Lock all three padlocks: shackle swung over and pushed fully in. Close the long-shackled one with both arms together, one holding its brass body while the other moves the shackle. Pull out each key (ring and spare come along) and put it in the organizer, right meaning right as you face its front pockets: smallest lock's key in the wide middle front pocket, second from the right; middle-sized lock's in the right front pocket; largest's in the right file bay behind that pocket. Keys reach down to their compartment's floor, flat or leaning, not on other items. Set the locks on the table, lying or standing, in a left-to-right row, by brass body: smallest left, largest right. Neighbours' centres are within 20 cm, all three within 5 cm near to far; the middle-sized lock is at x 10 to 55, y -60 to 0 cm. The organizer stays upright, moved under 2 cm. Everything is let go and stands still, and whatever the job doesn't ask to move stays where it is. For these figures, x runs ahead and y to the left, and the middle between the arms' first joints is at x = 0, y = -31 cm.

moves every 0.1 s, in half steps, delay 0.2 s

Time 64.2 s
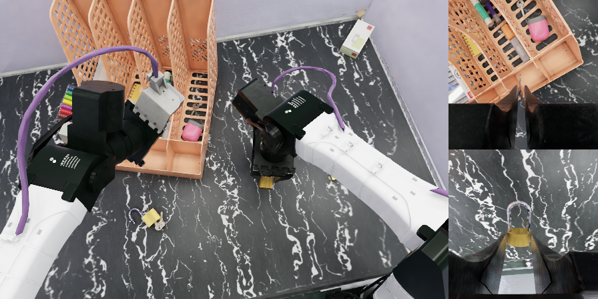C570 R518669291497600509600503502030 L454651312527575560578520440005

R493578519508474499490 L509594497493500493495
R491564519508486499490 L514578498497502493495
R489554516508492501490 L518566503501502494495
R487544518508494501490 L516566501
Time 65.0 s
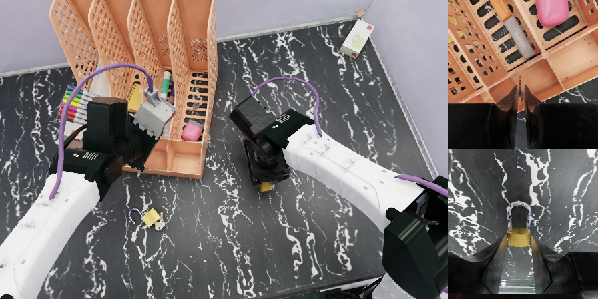C570 R519684292497599510598502520030 L451673312527579556579515441005

R495526507 L513526494
R494518509 L514520492
R492516509 L514520490
R495516507 L512522488
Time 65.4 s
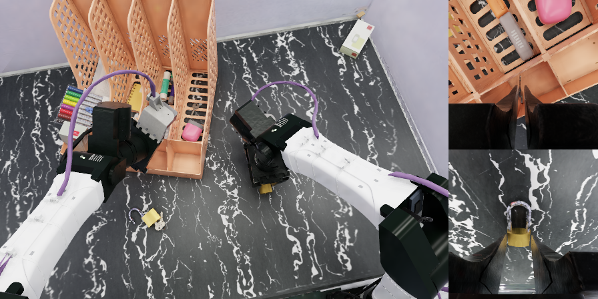C570 R519686292496599510598502520030 L451676312527579556579515441005

R495516507 L512522488494500497495
R497514506 L510520490
R497508506 L507514493
R499502504 L505508497
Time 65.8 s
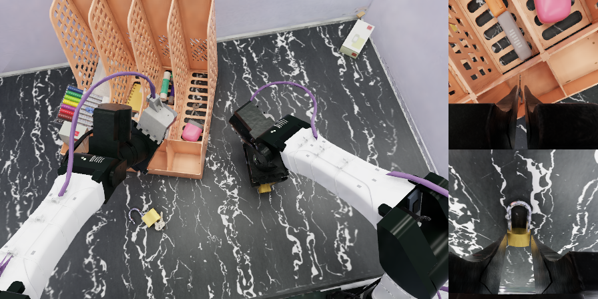C570 R518688293496599511598501520030 L451677312527579555580514441005

L504502499
hold
hold
hold
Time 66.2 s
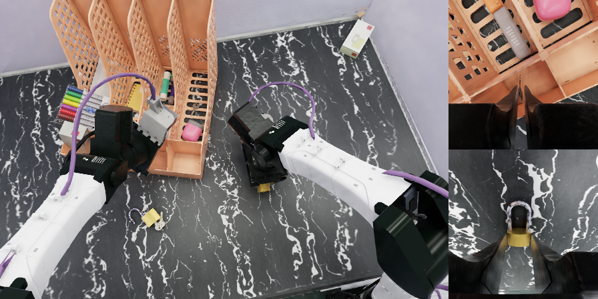C570 R518688293496599512598501521030 L452679311528579554580512441005

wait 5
R500498498498500500536 L500498502502500500514
R500498498498500500536 L500498502502500500512
R500500498498500500534 L500498502502500500510
hold
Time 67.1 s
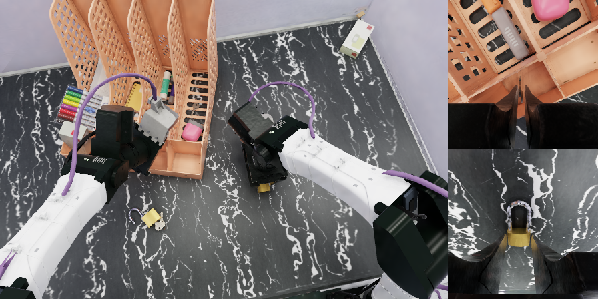C570 R518688293496599512598501521062 L452679311528579554580512441016

hold
hold
hold
R506488491496500497500 L494494485496500501500
